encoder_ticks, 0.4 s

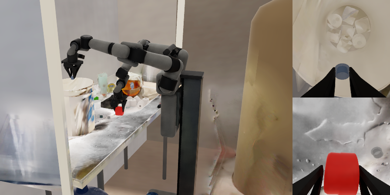R joints -101 8 -88 -104 63 67 -30, 346 71 70, 0 -10 -100, 99 12 -1, 50. L joints -110 49 -80 -65 22 10 -90, 532 280 335, 13 -9 -99, -99 -3 -13, 20. Torso joints 609. Base. Camera -339 1697 796, 28 -90 -34, -96 -30 0
902,2138,1041,868,2767,2812,1708,50,802,2611,1138,1307,2303,2158,1024,20,609,0,0,2048

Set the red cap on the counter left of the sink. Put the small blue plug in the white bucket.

909,2121,1043,882,2771,2817,1715,30,793,2604,1127,1316,2311,2154,1026,5,609,0,0,2048
